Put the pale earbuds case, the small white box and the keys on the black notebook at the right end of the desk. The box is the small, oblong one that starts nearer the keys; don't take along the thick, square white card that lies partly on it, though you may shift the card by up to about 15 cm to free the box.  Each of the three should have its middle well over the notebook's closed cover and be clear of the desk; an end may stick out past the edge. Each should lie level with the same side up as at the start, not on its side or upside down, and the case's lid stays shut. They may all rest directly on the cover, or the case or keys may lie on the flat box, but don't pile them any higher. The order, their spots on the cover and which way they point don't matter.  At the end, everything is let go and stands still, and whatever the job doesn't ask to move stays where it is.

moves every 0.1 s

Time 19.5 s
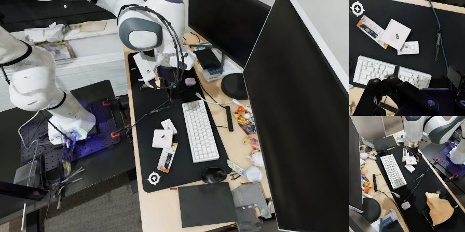C559 R490636357492599491462506592088e386522350

R500509499501487500482
R499518498502475500482
R499527497503463500485
R498532496503457500495
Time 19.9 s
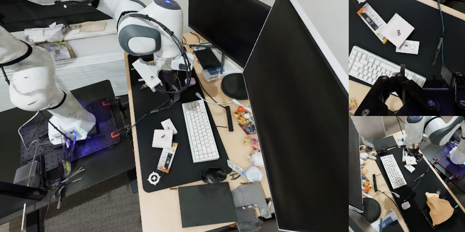C559 R490641357494599491441504581070e387522350

R499534496503454500500
R499534496503453500500
R500533496503452500500
R500533496504452500500
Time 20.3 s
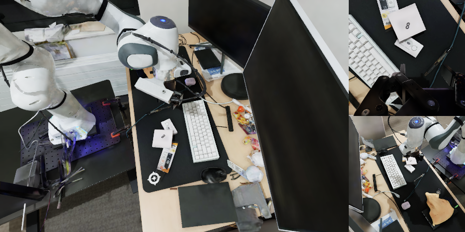C559 R489651356497600493411501546070e390522351

R500532497504452500500
R500533498504452500500
R500533499505452500500
R500533499505452500500
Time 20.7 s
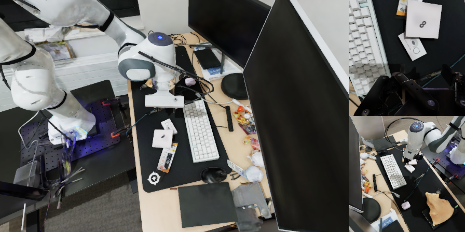C559 R489661354499600495400499498070e396523352

R501532499505454500500
R501531498505455500500
R502522499503469500500
R503513500502481499500
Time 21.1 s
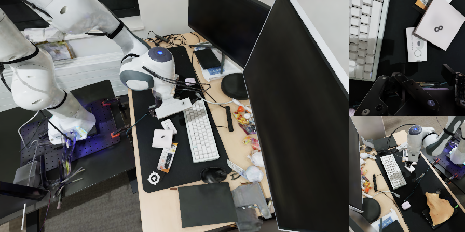C559 R488669354499600499408498460070e402525354

R504505501501491499500
R504500502501495498500
R504498502501498498500
R504498501
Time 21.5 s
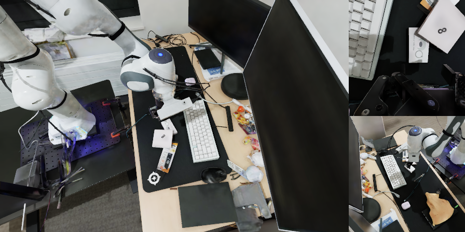C559 R488670354499600499411499455070e403525354

R503498501
hold
hold
hold
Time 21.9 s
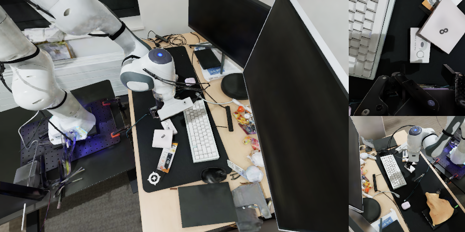C559 R489670354500600500411500455070e403525354

hold
R501507500
R502516500
R501530500
R499542499
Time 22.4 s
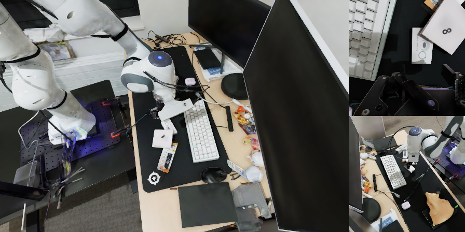C559 R489673354501600501411502455070e406526356

R497548499
R497550499
R497542499
R497534498
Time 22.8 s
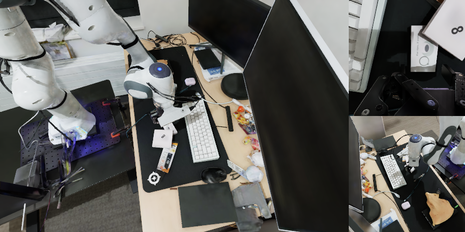C559 R488686355501600500411501455070e416530360

R499521497
R502512498
R503505499
R504503500
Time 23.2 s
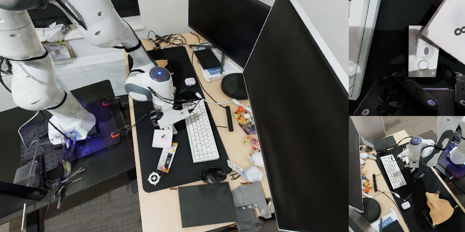C559 R487689354501600499411500455070e419532362

R503503500
R502503500
R501503499
R501503499
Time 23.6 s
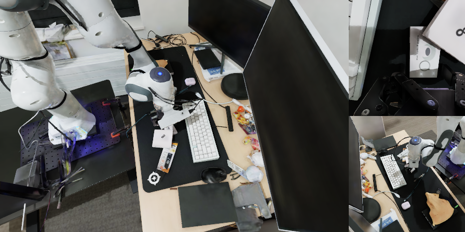C559 R488689354501600500411500455070e420532361

R501502500
hold
hold
hold
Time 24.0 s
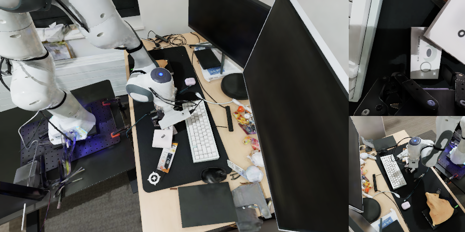C559 R488690354500600500411500455070e420533361

hold
hold
R499499500500500500460
R499499500500500500460
R499499500500500501460
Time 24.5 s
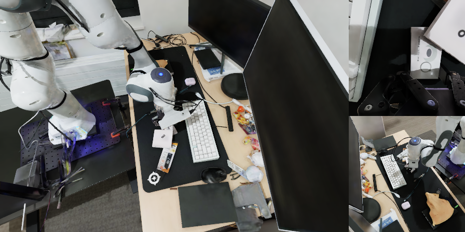C559 R488690354501600500411500455052e420533361

R499499500500500500460
R498501500500500501460
R498501500500500501460
R498501500500500501460
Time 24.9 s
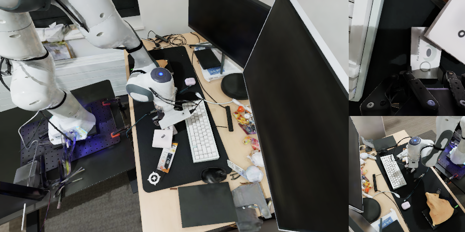C559 R488689354501600500411501455048e420533361

R498501500
R498501500
R498501500
R498501500
R499500506
R499498511
R500497518
R501495523
R503490525
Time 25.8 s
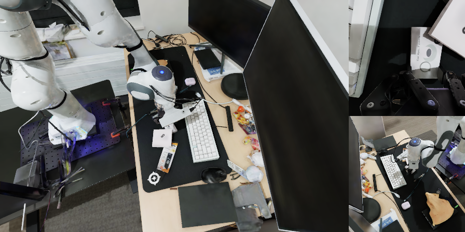C559 R488689357499600500411499454048e420532362

R504486524
R505472518
R505460511
R504452507
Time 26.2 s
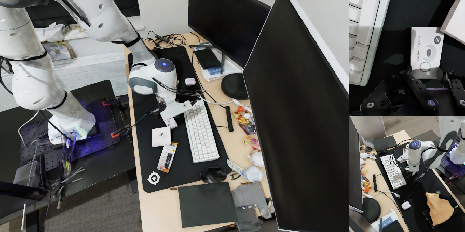C559 R489686362498600499412497453048e417531363

R503450505501502497490
R501461505501502497490
R499473504501502498490
R497484504
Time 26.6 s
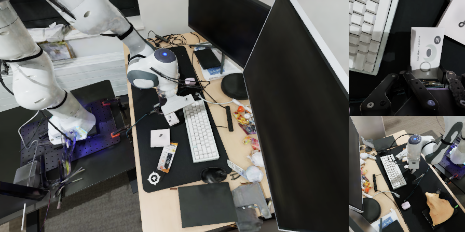C559 R490676363498600500411498454048e410528359

R496491503
R496493503
R497493503
R498493503
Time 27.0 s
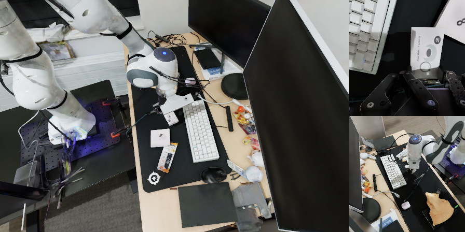C559 R489676363498600499411498455048e409527359

R499493502
R500495501
R500498500
hold
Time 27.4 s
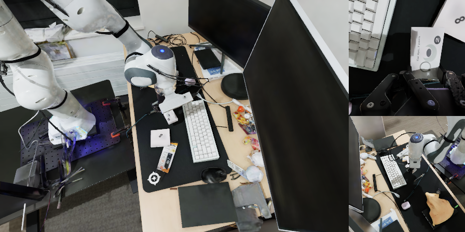C559 R489674364499600500411499455048e407526358

R501502499
R502502499
R502502500
R502502500
R502502500
R502502500
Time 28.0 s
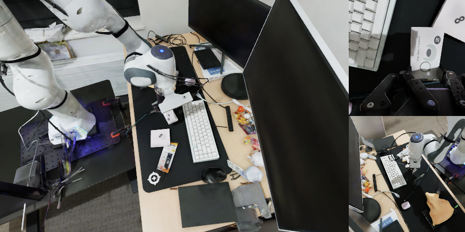C559 R489674363500600500411500455048e407526358

R502502500
R501502500
R501502500
R504501488500501500490
R507500476500502500490
R513497454500505500490
R519494435500507500490
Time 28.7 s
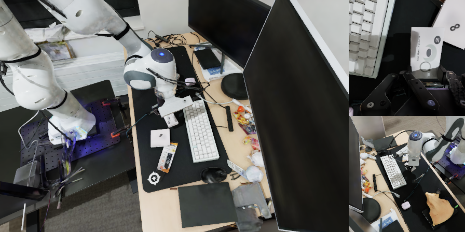C559 R490674357500600499409500459048e407526357

R525492419500508500490
R527491411501509501490
R527491410501509502490
R528491411502509502490
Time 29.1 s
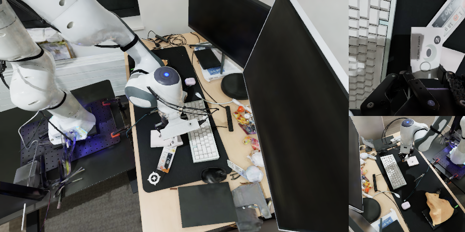C559 R497671330502600498405502469048e411528353

R529492413502509502490
R529493414502509503490
R530494413503509503490
R531495413503509503490
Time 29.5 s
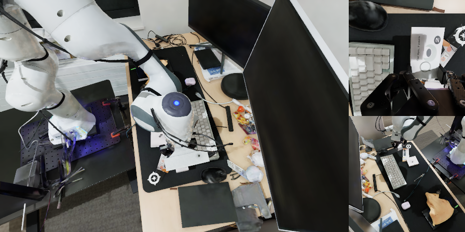C559 R503667303502600497402501481048e418531348

R532497412503509502490
R532499412503509502490
R530520423503506502490
R528541433504502502490
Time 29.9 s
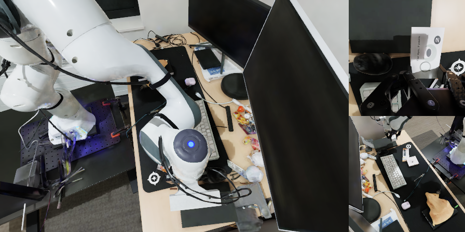C559 R509667277501600496400501491048e429539342

R522557459504500502490
R517565479504498502490
R514554494504498501490
R514540499503498499490
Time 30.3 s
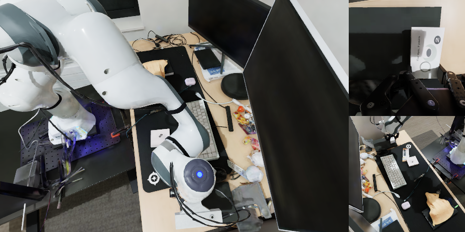C559 R511683269497600497400497492048e439550336

R514521500503498498490
R512508499503498497490
R510501499504498497490
R509500499504499497490
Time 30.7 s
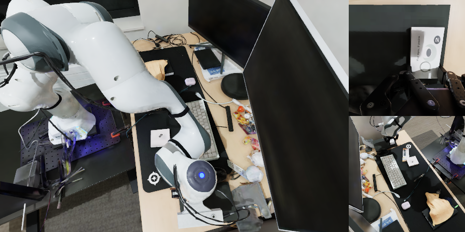C559 R513687269497600496400497492048e442553336

R507501500504499497490
R507502501504499497490
R505502501503499498490
R503502500
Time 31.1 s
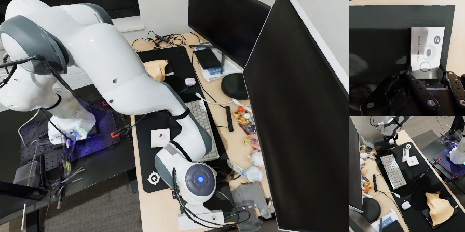C559 R514687269500600499400500491048e442553335

R502501501
hold
hold
R499499502
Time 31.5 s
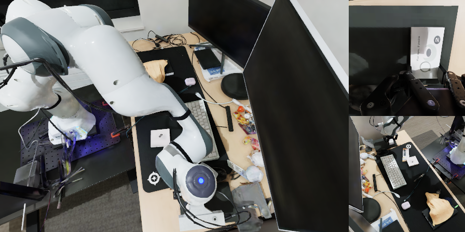C559 R515687269501600499400501491048e442554334

R498500501
hold
hold
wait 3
R498500500500500501517
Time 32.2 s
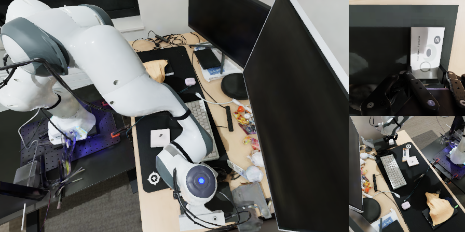C559 R515687269500600500400500490048e442554334

R498500500500500501517
R499500500500500500517
R500499499500500500511
hold
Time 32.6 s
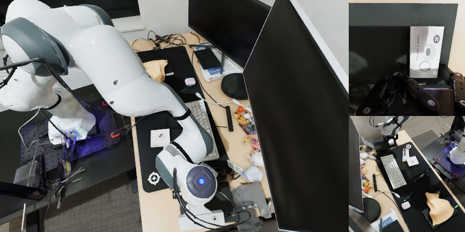C559 R514687269500600500400500490065e442554334

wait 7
R500488500
R500476500
R497453505500500500488
R494432511500500500488
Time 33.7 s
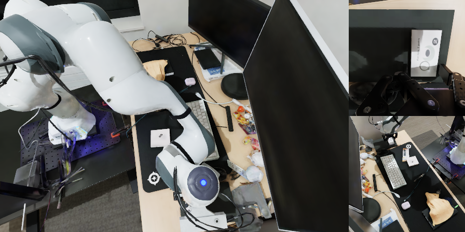C559 R515681268500600500401500490058e440551335

R483429536500505501491
R473435560500511501500
R461459583500516501500
R452480597500519501500
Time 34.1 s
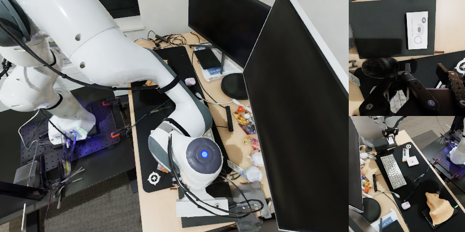C559 R512664281500600500400500499053e429539341

R448494601500521500500
R447500599499522499500
R447500596499522498500
R449498595499523497500
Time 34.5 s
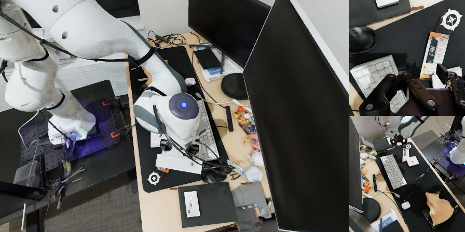C559 R501665308497600500402497520053e415530348

R450496594500523496500
R452495594500523496500
R453495595500522496500
R454495594500522496500
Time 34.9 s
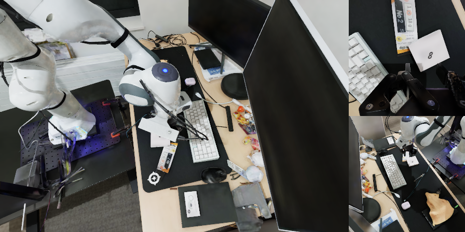C559 R489665335496600499409497541053e401525350

R455495594500522495500
R456496592500522495500
R456497591500522495500
R456497589500522496500
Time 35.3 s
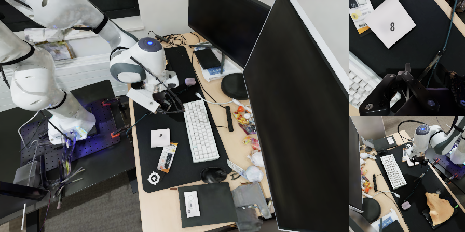C559 R477665363497600500420497559053e391522352

R457498588500522496500
R458500587500522496500
R458503586500522496500
R458507586501522497500
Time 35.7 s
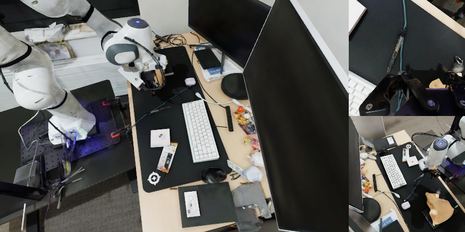C559 R466666390498600498433500574053e387522355

R461511580501517497500
R464516575501511498500
R472518559501506498500
R480519546501504499500
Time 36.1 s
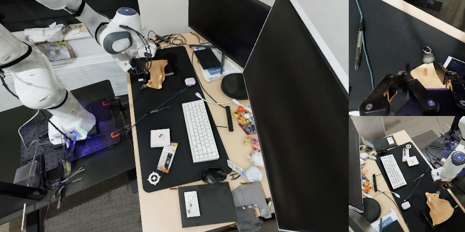C559 R455668410499600499440501580053e388522360

R490514529501503499500
R496510517501503499500
R499506510501503499500
R499504507
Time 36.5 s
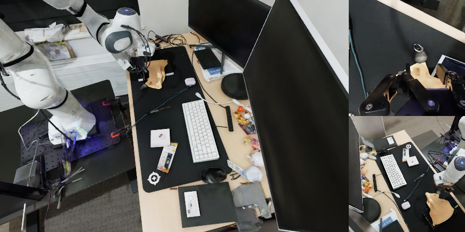C559 R454671415499600499441500581053e391523363

R499502506
R498502505
R498502505
R497502503
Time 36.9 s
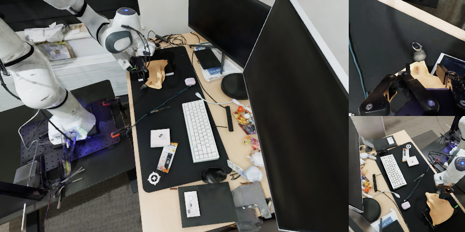C559 R454671416500600500443500582053e391523363

R498502501
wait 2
R499500498
R500500498
R500500498
hold
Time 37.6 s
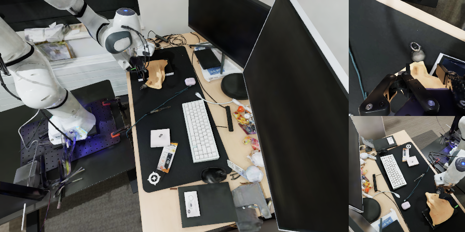C559 R454671416500600500443500582053e392523364

hold
hold
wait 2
R500506499500496500500
R500514499500493500500
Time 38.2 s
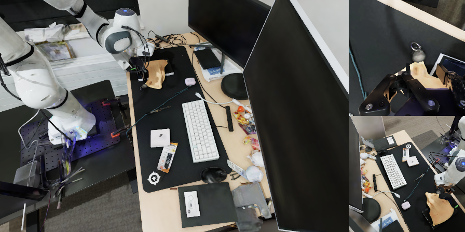C559 R454672416500600499442501581053e392523364

R499527498500487500500
R498537498500483501500
R499543498500485502500
R500544498500489502500
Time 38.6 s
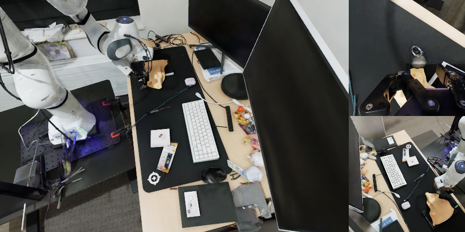C559 R452680416501600500433501574053e398525368

R502538498500493502500
R504531499500496501500
R506519500
R507511502
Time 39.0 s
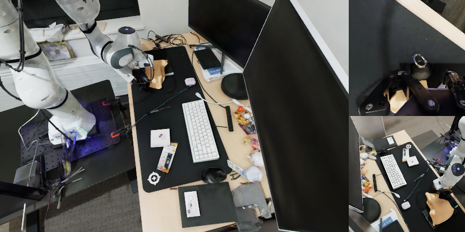C559 R451688415500600500430500571053e406528372

R507505503
R506502504
R505501503
R505502503
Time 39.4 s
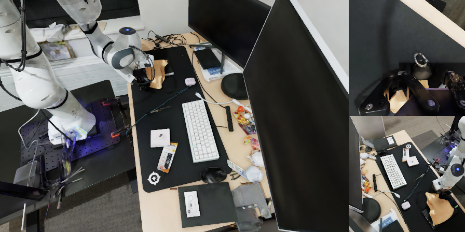C559 R452689415500600500430500571053e407529373

R504502502
R502502501
R501502501
hold
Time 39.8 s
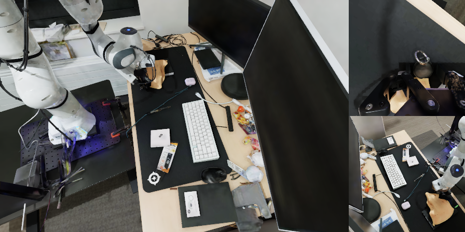C559 R453689416500600500430500571053e408529374

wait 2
R499499498
R499499498
R499499498
R499499498
R499499498
R499499498
R499499498500499501460
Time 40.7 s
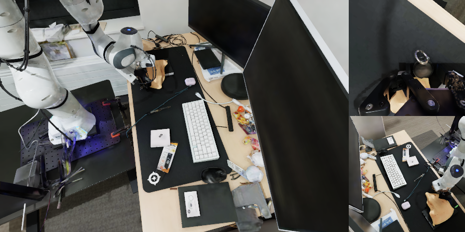C559 R453689416500600500429500571052e408529374

R499499498500499500460
R500500500500500500460
R500500500500500500461
R500500500500500500465
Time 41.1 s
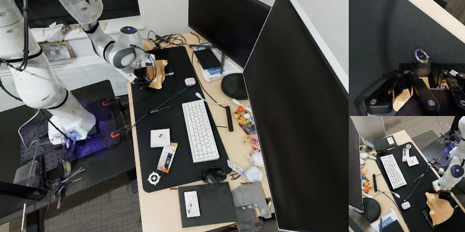C559 R453689416501600500429500570035e407529373

R500500500500500500465
R500500500500500500465
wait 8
R500493500
R500486500
R500472500
R500459501
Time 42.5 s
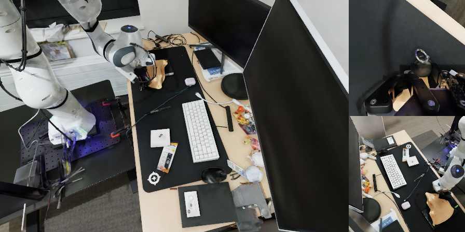C559 R453687416499600499429501570035e405528372

R501453501
R501453500
R500465499
R498478498
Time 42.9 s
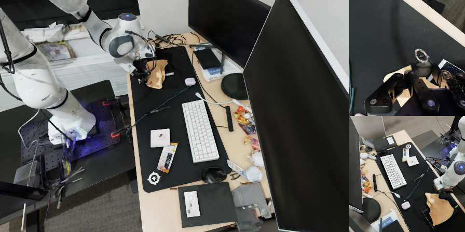C559 R454676417500600499429501570035e397524367

R496489497
R495495497
R496497497
R498496498
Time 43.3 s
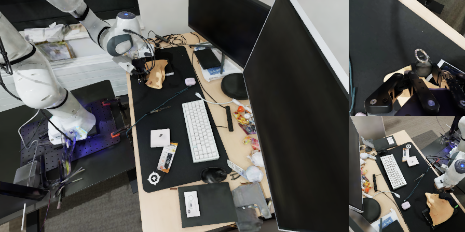C559 R453675417500600499429500570035e395524366

R500496499
R501497500
hold
hold
